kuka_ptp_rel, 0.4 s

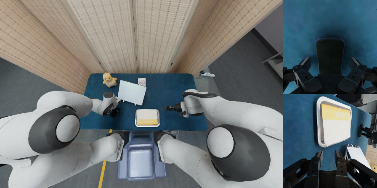R joints -17 -1 -7 -160 51 121 68, 297 -237 111, -1 75 -67, 0 67 75, 28. L joints 23 8 -15 -164 31 157 -34, 283 288 19, -22 14 -97, -55 -84 0, 84. Camera 140 -15 884, 38 2 -93, 2 -100 -1

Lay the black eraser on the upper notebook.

R: GRIP(27.8)
L: PTP_REL {A1 -0.17, A2 0.00, A3 0.03, A4 0.00, A5 0.00, A6 0.00, A7 -0.08}
L: GRIP(63.5)
